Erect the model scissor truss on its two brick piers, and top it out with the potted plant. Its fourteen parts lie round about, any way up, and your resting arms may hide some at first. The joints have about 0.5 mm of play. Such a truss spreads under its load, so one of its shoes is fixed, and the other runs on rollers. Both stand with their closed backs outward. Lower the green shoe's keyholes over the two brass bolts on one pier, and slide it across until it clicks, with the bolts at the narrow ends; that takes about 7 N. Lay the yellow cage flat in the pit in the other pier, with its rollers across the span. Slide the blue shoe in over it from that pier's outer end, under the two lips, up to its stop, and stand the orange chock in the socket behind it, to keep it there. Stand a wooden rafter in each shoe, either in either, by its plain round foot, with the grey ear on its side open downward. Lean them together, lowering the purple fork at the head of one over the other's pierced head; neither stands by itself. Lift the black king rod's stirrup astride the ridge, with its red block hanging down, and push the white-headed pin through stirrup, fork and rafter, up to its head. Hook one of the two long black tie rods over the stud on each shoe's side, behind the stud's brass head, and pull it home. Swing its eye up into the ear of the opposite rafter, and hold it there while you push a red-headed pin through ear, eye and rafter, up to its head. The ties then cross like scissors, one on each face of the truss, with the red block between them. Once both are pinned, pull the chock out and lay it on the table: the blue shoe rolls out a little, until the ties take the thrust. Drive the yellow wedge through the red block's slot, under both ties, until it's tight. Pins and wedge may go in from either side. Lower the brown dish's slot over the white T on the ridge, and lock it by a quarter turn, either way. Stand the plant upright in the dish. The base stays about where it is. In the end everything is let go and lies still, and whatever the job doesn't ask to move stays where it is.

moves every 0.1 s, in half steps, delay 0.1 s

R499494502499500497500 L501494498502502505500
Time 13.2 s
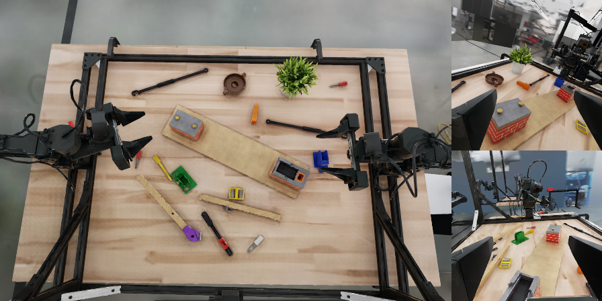C577 R560680288400502496497505600080 L452686306593508536536468412080

R497490501499500493500 L503486495503504511500
R492478502500502484500 L506474489508508523500
R486470504499502477500 L508468481511514534500
R479462509495504468500 L506458476515520547500
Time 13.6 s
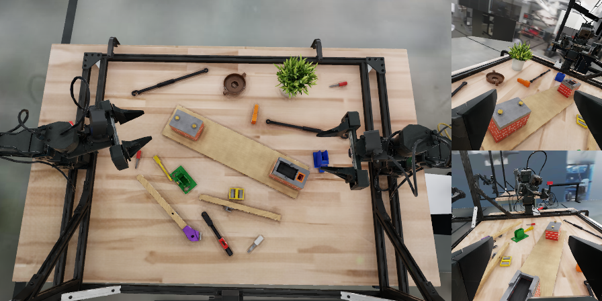C577 R559675288401511498498506600080 L453681305593519532536477409080

R474460513493508459500 L505458471519524556500
R477462513492508452500 L498456470517526557500
R483466511492510448500 L493458471515528556500
R497470505498506444500 L489456474508526552500
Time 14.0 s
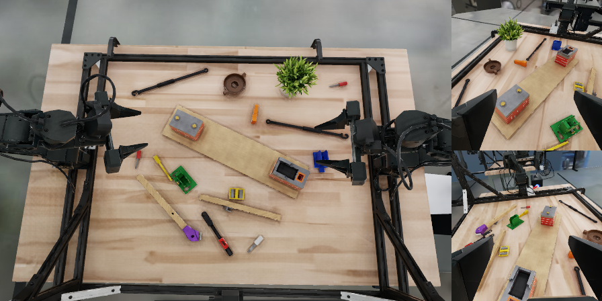C577 R555668290409542501506510599080 L452672299584551520524500403080

R507472499504500443500 L487450474503524549500
R521466495507492445500 L486448476497520546500
R529462493508488447500 L486446476495516543500
R535458494508488456500 L487454477494514536500
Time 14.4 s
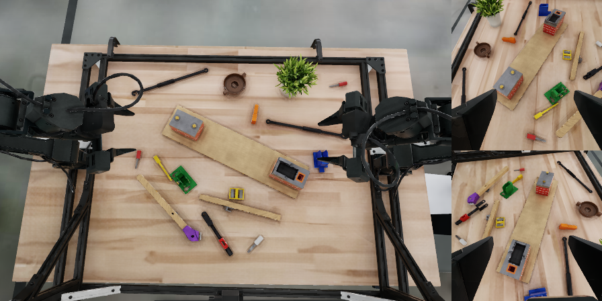C577 R558662290433574501506504600080 L449662294564577509508505400080

R537460495508490461500 L488458480493512530500
R533468498505492471500 L491468484494510524500
R530472498504494477500 L493474485497508519500
R521482500501498485500 L495484488498506512500
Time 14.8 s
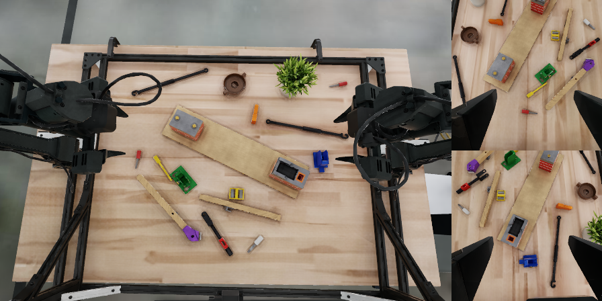C577 R564655289450587501500499600080 L447655291550587501500501400080

R513488500500500491500 L497490494498504508500
R505498503 L499498497
hold
hold
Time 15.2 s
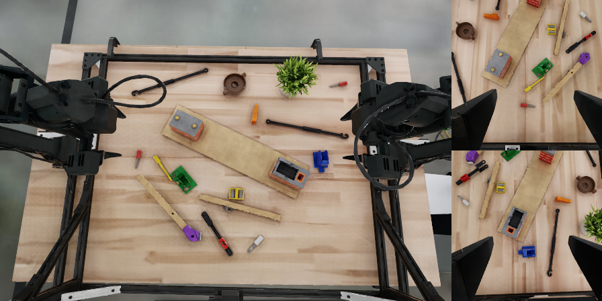C577 R566653289454589500500499600080 L446654290547588500499501400080

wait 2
L510508499503504504500
L518516496504508505500
L538538489508518511500
L552556485509526516500
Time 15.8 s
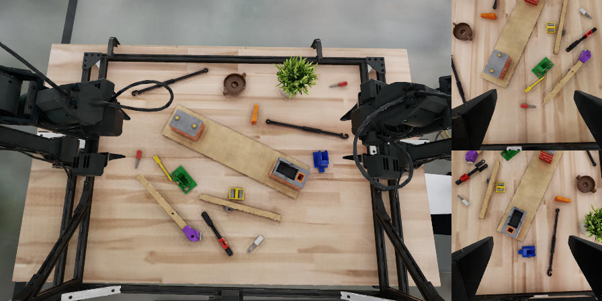C577 R566653289454589500500499600080 L450657289543590499493503400080

L564580478513536523468
L569594474514540524468
L562610470513544526479
L553614470512544525500
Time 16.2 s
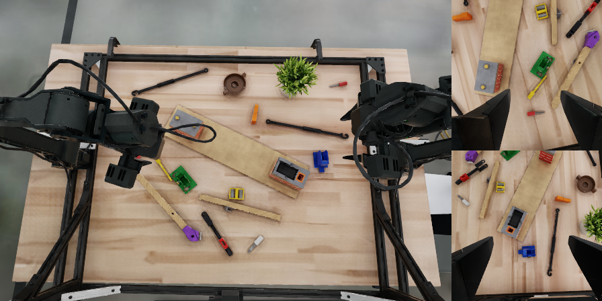C577 R566653289454589500500499600080 L463675284527596498465508407049

L541618470511544526500
L531618472509544525500
L519608474506540522500
L512596477506536519500
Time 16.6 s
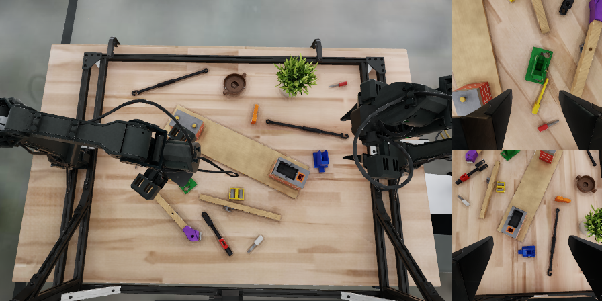C577 R566653289454589500500499600080 L469698279510599498438505422048

L504576484505528516500
L500564488504522514500
L498540492502514508500
L498526495502508505500
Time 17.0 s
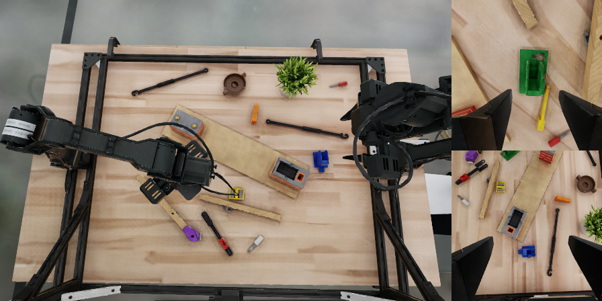C577 R566653289454589500500499600080 L469711276500600499426500433048

L499510497
L500504500
hold
hold
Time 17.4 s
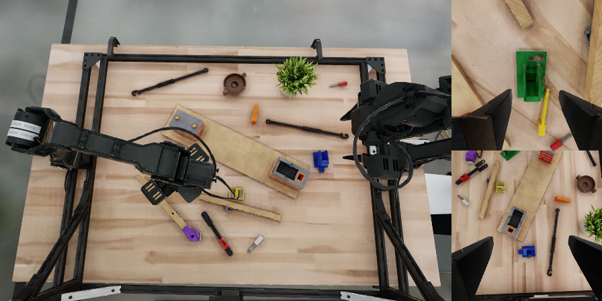C577 R566653289454589500500499600080 L469712276499600500425499434048

L500512500
L502524501
L502530501
L502526501
L500518500
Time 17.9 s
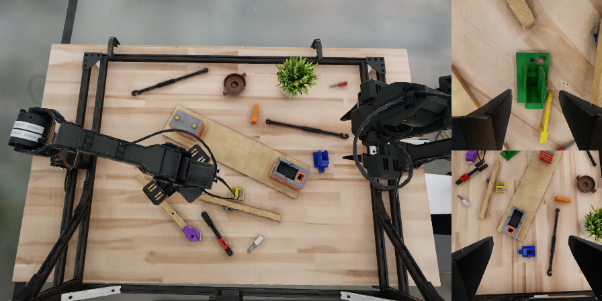C577 R566653289454589500500499600080 L470717276499600500425499434048

L500516500
L502518501498500499500
L499520502
L500514500
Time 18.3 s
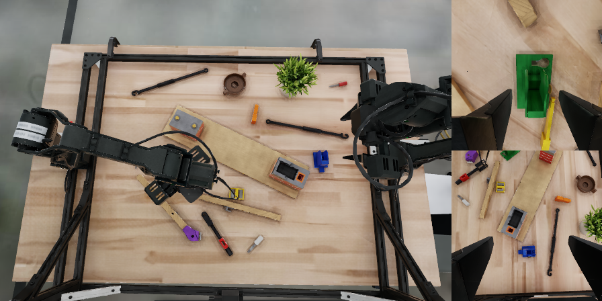C577 R566653289454589500500499600080 L470720276500600499425499434048

L498510499500498500485
L498508499500500500485
L498506499499500502460
L500504500499500502465
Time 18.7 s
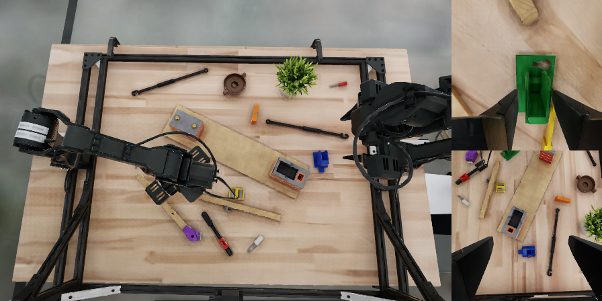C577 R566653289454589500500499600080 L470722276500600499425499434022

L502500501500500500478
L500498500500500500478
L500496500500500500478
L500492500
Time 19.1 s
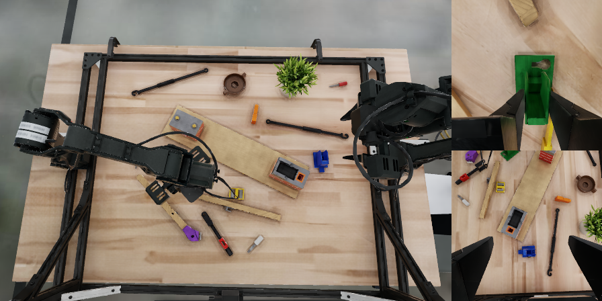C577 R566653289454589500500499600080 L470722276499600499425499434023

L498482499
L500472500
L502468501
L500476500
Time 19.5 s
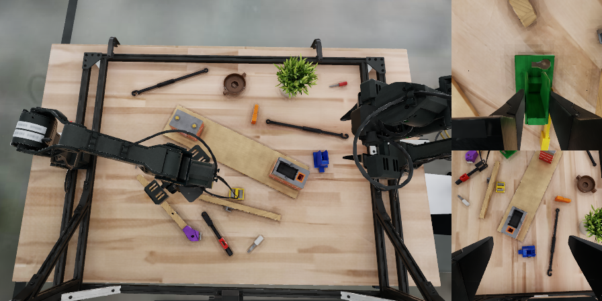C577 R566653289454589500500499600080 L470717276499600499425499433023

L501486498
hold
hold
hold
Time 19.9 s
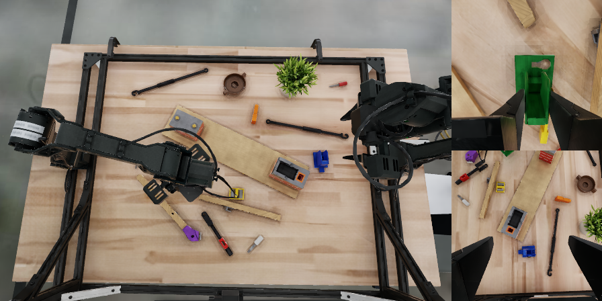C577 R566653289454589500500499600080 L470716276499600499425499434023

R488504498504494497500 L502492508500498500490
R477504496506488497500 L502484517500496500490
R448516490512472491500 L504462539500490500490
R428526486517460486500 L504448555500486500490
R407542479520448484500 L507434579499478497490
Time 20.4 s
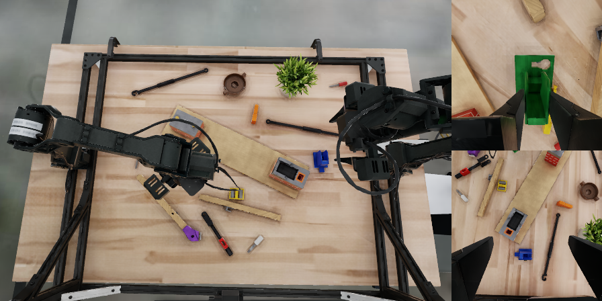C577 R557657288460592500482493598080 L471709283500600499430499429023

R398554474521442482500 L507430592499472497490
R395566470521440482490 L512444607499468497490
R402574467519438481490 L516464613502468501490
R409584466517440482494 L514494603502474501490
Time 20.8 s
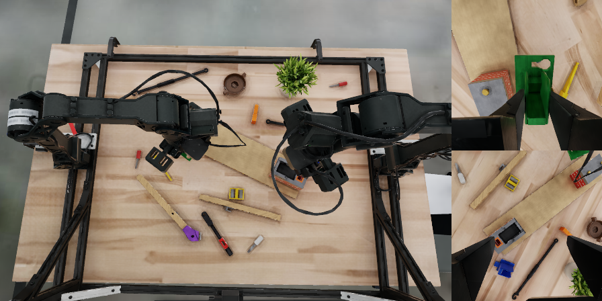C577 R537670282473596498443485581071 L473699303501600498446499416023

R414588465516440484500 L509510592502480501490
R424596463513442484500 L503518570502486501490
R432600463513444484500 L499516556502490501490
R440606463511444483500 L499514536
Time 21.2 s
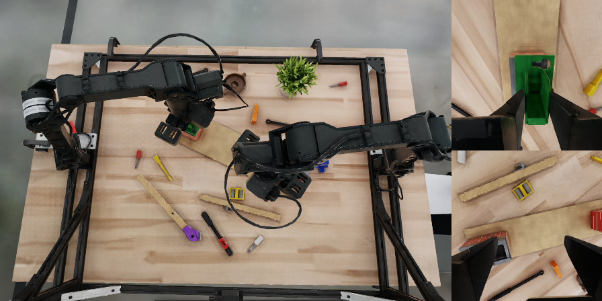C577 R522690275486599498414489550071 L474701317500600500456500410023

R445608463509446484500 L499510522
R459598466507452488500 L499504511
R469590469506458489500 L498502504
R478570477503468490500
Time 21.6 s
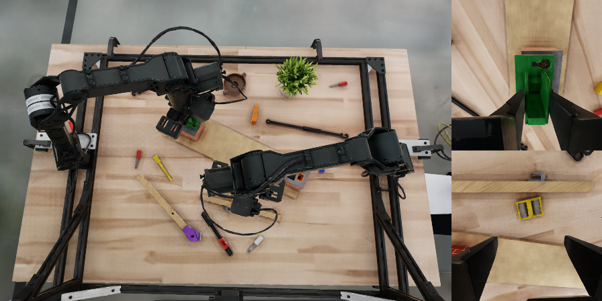C577 R514710268497600500402497517071 L474702320500600500456500410023

R485560482502474492500
R491538488502482496500
R496524491502488496500
R497508496
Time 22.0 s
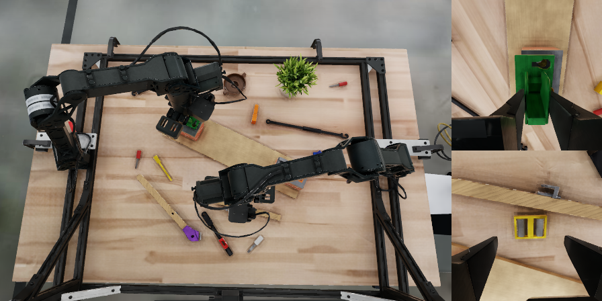C577 R512719266501600500400501503071 L474702320500600500456500410023

hold
hold
hold
hold
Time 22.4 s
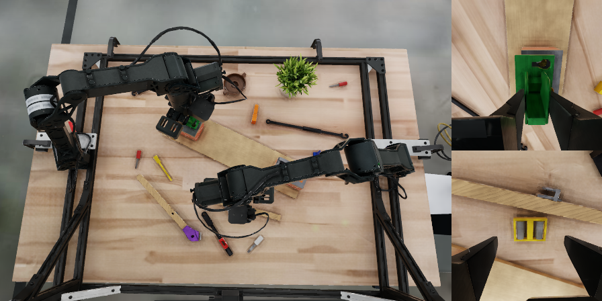C577 R512720266501600501400501503071 L474702320500600500456500410023

L502504501
L499508502
L500510500501498498490
L500508500
L500506500
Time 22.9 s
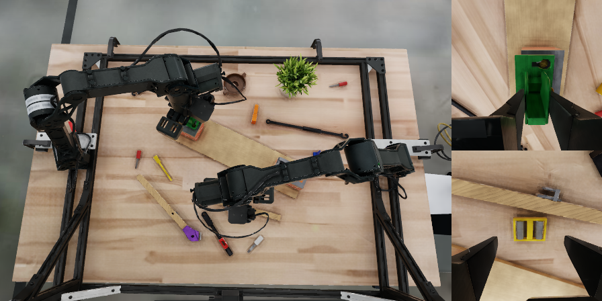C577 R512720266501600501400501503071 L474704320501600500456500410023

L500508500
L500510500
L500508500
L500508500
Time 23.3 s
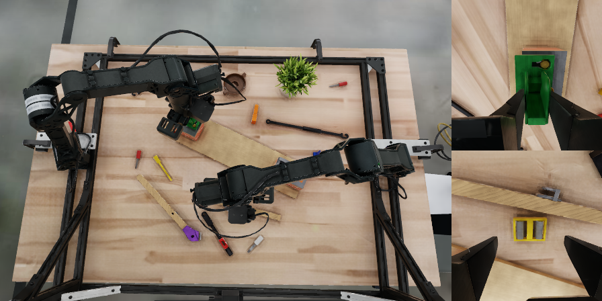C577 R512720266501600501400501503071 L474705320501600500456501410023

L500510500
L500508500
L500504500
hold
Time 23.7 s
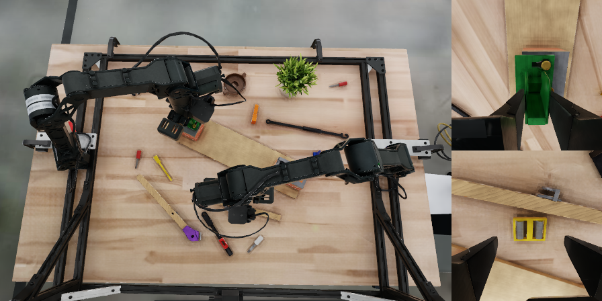C577 R512720266501600501400501503071 L474707321501600500456501410023

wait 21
L497502494
L494502490497502501490
L493504487
L494504490
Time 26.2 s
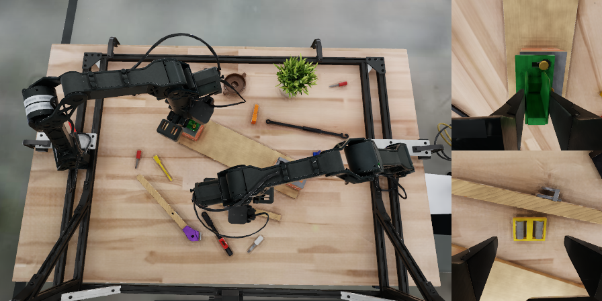C577 R512719266501600501400501503071 L473707319501600500456500410023

L493506487496500503490
L493506485495500504490
L493506485494500503490
L491508484493502505490
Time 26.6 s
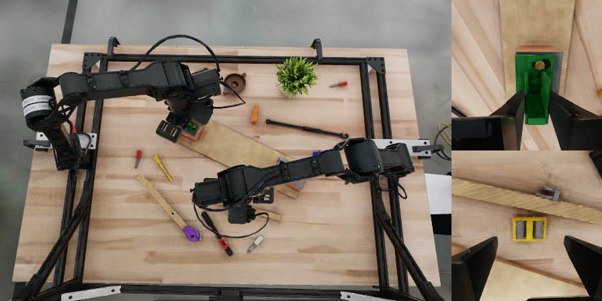C577 R512719266501600501400501503071 L473707319501600500457500410023

L491508484493502505490
L493508487495500504490
L494508490
L494508490
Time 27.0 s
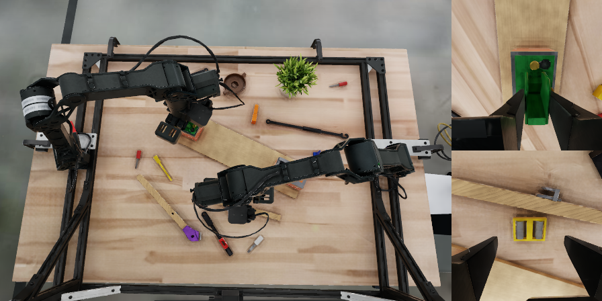C577 R512719266501600501400501503071 L472707318501600498456499410023

L498500499502500501490
L505496507506500497490
L503498504
hold
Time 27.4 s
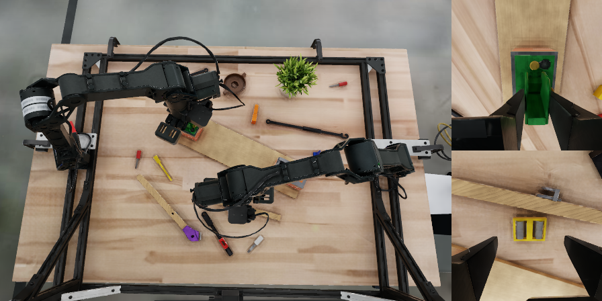C577 R512719266501600501400501503071 L472707318501600500456500410023

L500498500500500500514
L498498499500500500511
L500496500500500500509
L500492500
